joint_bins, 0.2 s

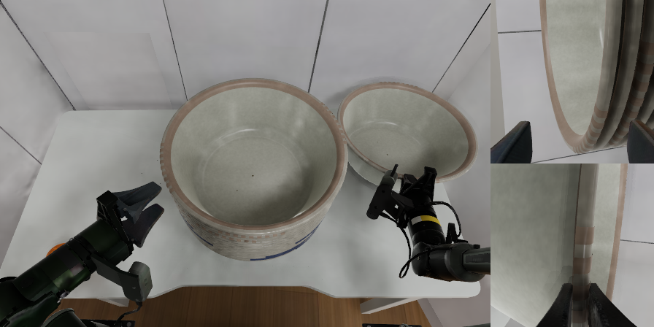R joints -12 95 -13 -1 -55 -88, 346 -369 158, 90 -20 -38, 37 -8 92, 7. L joints -38 31 -25 -5 13 96, 201 159 334, 79 -56 -26, -21 15 -97, 55. Camera -5 -2 804, 51 2 -86, 2 -100 -1

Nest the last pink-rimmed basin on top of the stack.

128 106 125 129 146 128 0 137 128 121 144 144 113 244
